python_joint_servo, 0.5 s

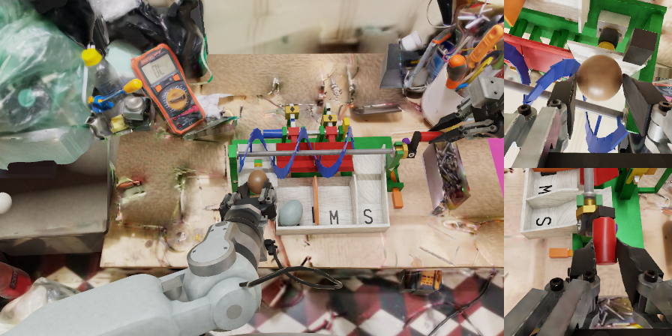R joints 8 36 -64 59 37 15 -65, 502 -270 164, -1 64 -77, 100 3 1, 18. L joints 43 -54 40 -108 112 5 57, 431 43 111, 77 -15 -62, -1 97 -26, 37. Camera 103 46 844, 44 1 -90, 1 -100 -1
right.servo_j([0.142, 0.628, -1.110, 1.036, 0.646, 0.254, -1.139])
right.gripper.move(0.018)
left.servo_j([0.755, -0.950, 0.706, -1.880, 1.950, 0.089, 0.994])
left.gripper.move(0.037)

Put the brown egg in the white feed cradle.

right.gripper.move(0.000)
left.servo_j([0.736, -0.963, 0.695, -1.843, 1.932, 0.082, 0.967])
left.gripper.move(0.000)
